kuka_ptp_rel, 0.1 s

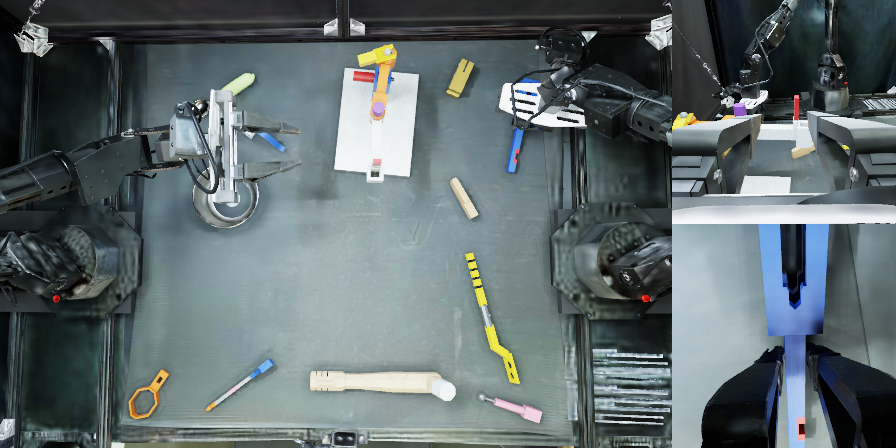R joints -61 2 44 -2 40 44, 251 -328 18, 7 1 -100, -22 -98 -2, 12. L joints 40 -5 51 -132 59 153, 157 67 234, 0 -100 3, -100 0 -6, 35. Camera 1 -7 855, 8 2 -100, 0 -100 -2

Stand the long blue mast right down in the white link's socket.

R: PTP_REL {A1 0.02, A2 -1.20, A3 -0.63, A4 0.04, A5 1.72, A6 -0.01}
R: GRIP(0.0)
L: GRIP(34.3)
